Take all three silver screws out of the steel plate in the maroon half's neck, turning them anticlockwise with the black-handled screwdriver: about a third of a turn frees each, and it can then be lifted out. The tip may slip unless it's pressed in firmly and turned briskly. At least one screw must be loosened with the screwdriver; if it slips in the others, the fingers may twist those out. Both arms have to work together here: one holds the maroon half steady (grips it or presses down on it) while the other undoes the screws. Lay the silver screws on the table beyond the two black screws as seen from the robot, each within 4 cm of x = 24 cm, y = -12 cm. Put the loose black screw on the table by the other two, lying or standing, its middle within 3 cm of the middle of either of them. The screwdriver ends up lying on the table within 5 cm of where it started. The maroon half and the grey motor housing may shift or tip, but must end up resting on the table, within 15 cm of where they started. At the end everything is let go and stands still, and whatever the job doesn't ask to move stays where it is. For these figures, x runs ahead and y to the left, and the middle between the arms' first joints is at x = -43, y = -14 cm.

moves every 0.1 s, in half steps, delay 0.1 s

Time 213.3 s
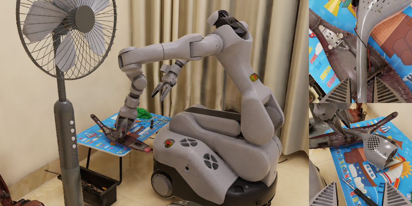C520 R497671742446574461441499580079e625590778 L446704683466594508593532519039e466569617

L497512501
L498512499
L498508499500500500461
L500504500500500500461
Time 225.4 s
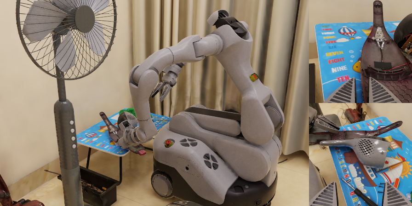C520 R497671742446574461441499580079e625590778 L445712668457552574579483559021e477589588

L502500505
L499496506
L497494505
L497494505
L497494505
L498496504
L498496504
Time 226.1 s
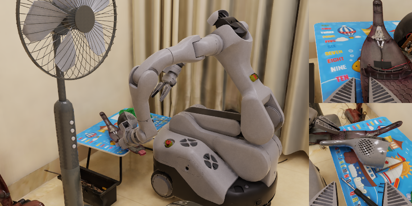C520 R497671742446574461441499580079e625590778 L445712668457552574579483558021e477590589

hold
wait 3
L500500500501500498495
L500500500501500498495
L500500500500500500490
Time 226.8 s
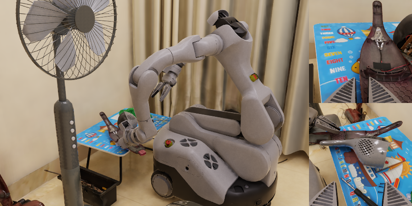C520 R497671742446574461441499580079e625590778 L445711669457551574579482558018e477590589

L501502498500500500492
L503502499500500500494
L503502499500500500495
L500500500500500500495
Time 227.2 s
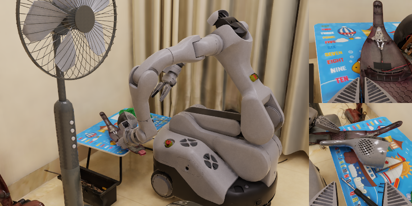C520 R497671742446574461441499580079e625590778 L445712669457551574579482558005e477590588

L500500500500500500495
hold
L500500500500500500505
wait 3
L494500495
L485500489
L474500481
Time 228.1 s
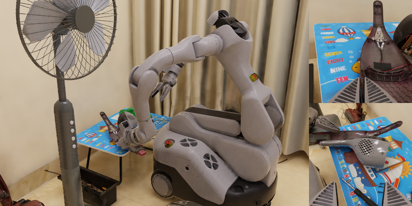C520 R497671742445574461441499580079e625590778 L445712669457551575579482558005e477590588

L467500476
L474502481
L479502484
L479502484
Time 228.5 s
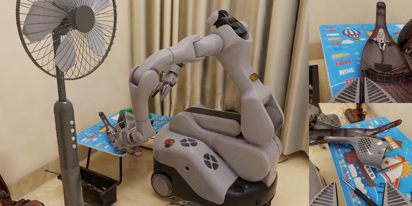C520 R497671742445574461441499580079e625590778 L440711666457551575580482558005e477589587

L480502482
L483502485
L487502490
L487502490
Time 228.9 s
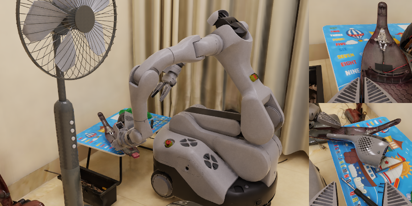C520 R497671742445574461441499580079e625590778 L437711664457551575580482558005e478589587

L488502488
L486502487
L486502487
L489502490
